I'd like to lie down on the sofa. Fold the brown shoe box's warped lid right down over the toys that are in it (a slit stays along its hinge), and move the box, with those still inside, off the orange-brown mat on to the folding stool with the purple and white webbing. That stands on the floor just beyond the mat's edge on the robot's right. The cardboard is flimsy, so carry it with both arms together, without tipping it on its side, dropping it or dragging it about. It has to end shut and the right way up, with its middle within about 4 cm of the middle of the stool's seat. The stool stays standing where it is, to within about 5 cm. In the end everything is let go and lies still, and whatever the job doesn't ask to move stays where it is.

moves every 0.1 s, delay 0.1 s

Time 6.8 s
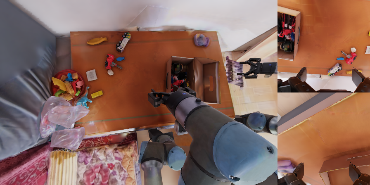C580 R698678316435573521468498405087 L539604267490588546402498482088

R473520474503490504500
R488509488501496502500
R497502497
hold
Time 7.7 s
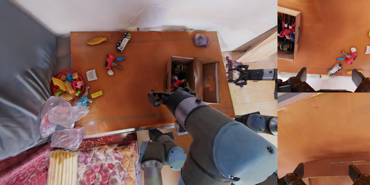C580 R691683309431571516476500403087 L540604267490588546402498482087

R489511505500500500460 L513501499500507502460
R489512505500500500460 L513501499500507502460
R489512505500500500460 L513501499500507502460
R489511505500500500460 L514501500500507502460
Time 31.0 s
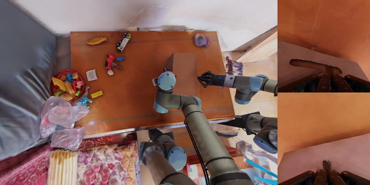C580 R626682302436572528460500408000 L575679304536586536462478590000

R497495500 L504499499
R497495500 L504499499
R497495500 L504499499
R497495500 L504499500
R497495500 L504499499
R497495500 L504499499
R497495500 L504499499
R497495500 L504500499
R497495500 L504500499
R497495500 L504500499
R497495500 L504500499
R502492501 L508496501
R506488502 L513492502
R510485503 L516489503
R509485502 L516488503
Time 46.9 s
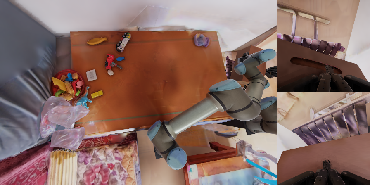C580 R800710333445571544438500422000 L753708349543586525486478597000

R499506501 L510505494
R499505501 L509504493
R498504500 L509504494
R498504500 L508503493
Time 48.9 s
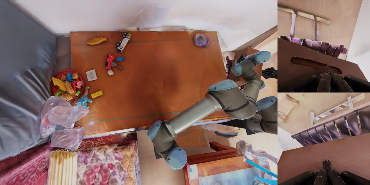C580 R802717333445571544438500422000 L754714350544586526486478597000

R496500500 L507500493
R496499500 L507500494
R496499500 L507500494
R496499501 L507500494
R496499501 L507500493
R496499501 L507500493
R496499500 L507500493
R496499500 L507500493
R496499501 L507500493
R496499501 L507500493
R496499501 L507500493
R496499500 L507500493
R497505500 L507504493
R498509500 L508508493500502500500
R498513500 L509511493
R498511500 L509509493
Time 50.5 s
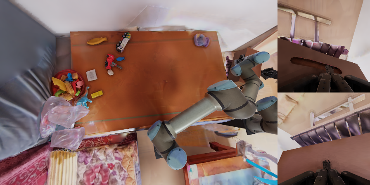C580 R802720333445571544438500422000 L754717349543587525487478597000

R498510499500500502500 L509509492
R498508499 L509507492
R498508499 L509507493500501500500
R498507500 L508506493
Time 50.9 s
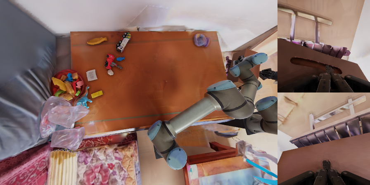C580 R803723333444571544438500422000 L755720349543587525487478597000

R498506500 L508505493
R498505500501500502500 L508504493
R497505500 L508505493
R497505501 L508504493500502500500
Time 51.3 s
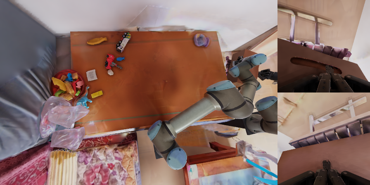C580 R803726332444570544438500421000 L755722349542587526487478597000

R497502501 L507502494
R497502501 L507502494
R497502501 L507503494
R497503501 L506504493
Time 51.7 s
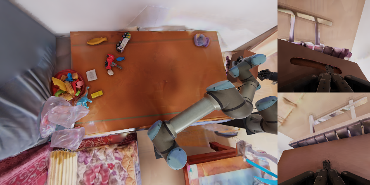C580 R803727332444570544438500422000 L756723349542587526488477597000

R497502501 L506503493
R497502501 L506502493
R497502501 L507502494
R497502501 L506503494
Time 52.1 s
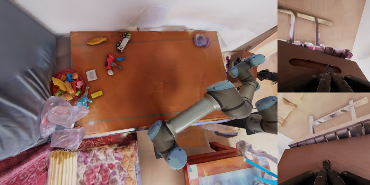C580 R803728332444570544438500422000 L756724349542587526488477597000

R497502500 L506503494
R497502500 L505502494
R497502500 L505503494
R497501501 L505502494
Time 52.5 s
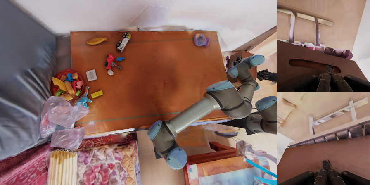C580 R803729332444570544438500421000 L756725349542587526488477597000

R497501501 L505502495
R498501500 L504503495
L503503495
R498500500 L502503495
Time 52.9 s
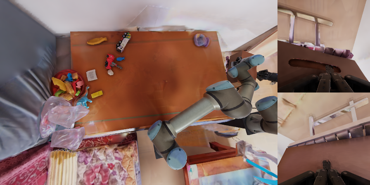C580 R803729332444570544438500422000 L756725349542587526488477597000

R498500500 L502503495
L502503495
L502503495
R498500500 L502503495
L502503495
L502502495
L502502495
L503502495
L503502495
L503502495
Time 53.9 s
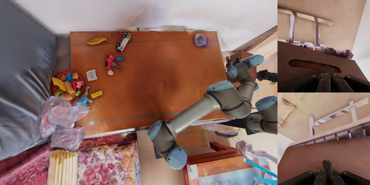C580 R803730332444570544438500422000 L756725349543587526488477597000

L503503495
L503503495
L503502495
R501500499 L498502497
R505500498 L494502498
R508497497 L492499499
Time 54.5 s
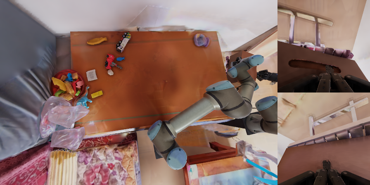C580 R803730332443569544438500421000 L755726348543587525489477597000

R509493497 L492493503
R508488498 L493487503
R507485499 L494484502
R507483499 L494483502
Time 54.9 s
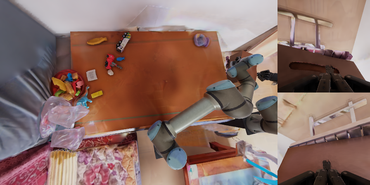C580 R806727331443569544438499421000 L753723349543587525489478597000

R506483498 L495483502
R505489499 L497490501
R504489499500501500530 L497489501500500500530
R504487499500501500530 L496488501500500500530
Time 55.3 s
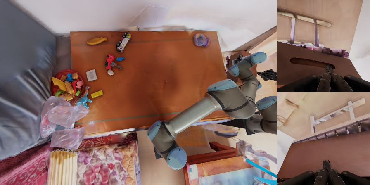C580 R807722331443569544438499421000 L751718349543587525489478597001

R505483499500500500530 L495483501500500500529
R505483499500500500517 L496483501500500500515
R506484499 L496484501
R505484499500500500540 L496485501500500500540
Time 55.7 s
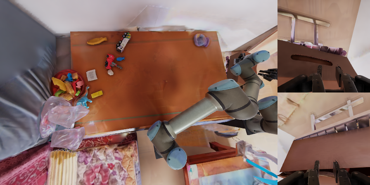C580 R808717330443569544438499422030 L750713350543587525489478597030

R504484499500500500540 L496484501500500500540
R504483499500500499540 L496483501500500500540
R504483499500500499540 L496483502500500500540
R504483499500500500531 L496483501500500500530
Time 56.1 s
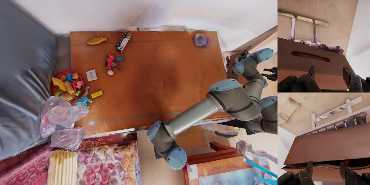C580 R810711330443569544438499422069 L749707350543587525489477597070

R505483499501500500518 L497483501500500500517
R504487499501501500506 L498487501
R503492500 L498494501
R501497501 L499497501
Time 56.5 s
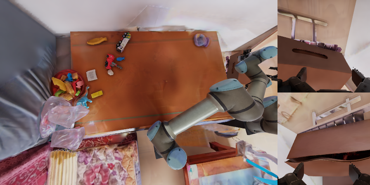C580 R811706330443569545438499422087 L748703350543587525489477597087

hold
hold
hold
hold
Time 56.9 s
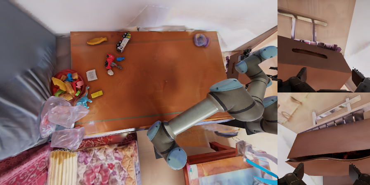C580 R811706330443569545437499422087 L748702350543587525489477597087

hold
hold
hold
hold
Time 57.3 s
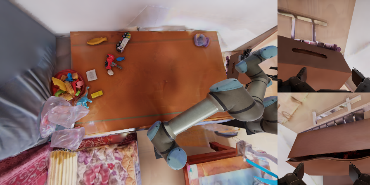C580 R811706330443569545437499422087 L748702350543587525489477597087

hold
hold
hold
hold
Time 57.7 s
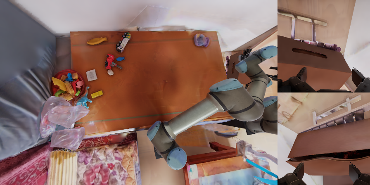C580 R811706330443569545437499422087 L748702350543587525489477597087

done
